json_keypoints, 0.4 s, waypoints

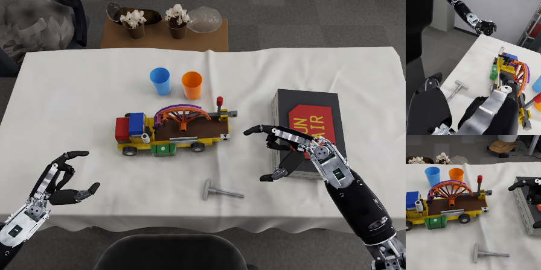R 333 -146 184, -21 94 -28, 94 27 21, 96, tips 30 -23 143, 19 96 139, 2 26 75, -14 30 76, -32 34 79. L 310 244 146, 38 -92 -6, 87 33 37, 69, tips -16 3 143, -7 93 137, 6 33 70, 22 35 69, 39 39 69. Camera 112 -23 772, 42 0 -91, -1 -100 0
{"right": {"points": [357.5, -258.7, 217.6, 278.2, -162.0, 171.2, 387.5, -130.5, 196.1], "thumb": [29.9, -22.9, 143.2], "index": [19.1, 95.6, 139.4], "middle": [1.8, 26.4, 74.7], "ring": [-14.4, 29.6, 76.1], "little": [-31.7, 33.7, 78.9]}, "left": {"points": [264.6, 354.4, 153.8, 348.5, 258.2, 162.7, 271.7, 229.1, 129.5], "thumb": [-16.1, 3.4, 142.6], "index": [-6.6, 93.2, 137.3], "middle": [5.7, 33.1, 69.6], "ring": [22.1, 34.6, 68.6], "little": [38.7, 38.7, 69.4]}}

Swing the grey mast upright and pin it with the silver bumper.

{"right": {"points": [368.4, -242.3, 220.3, 280.4, -154.6, 173.4, 386.3, -115.1, 186.7], "thumb": [29.9, -23.7, 143.0], "index": [19.1, 95.8, 139.3]}, "left": {"points": [261.2, 390.4, 154.7, 351.5, 301.3, 178.9, 273.0, 262.6, 141.1], "thumb": [-16.1, 3.7, 142.6], "index": [-6.6, 93.0, 137.4]}}
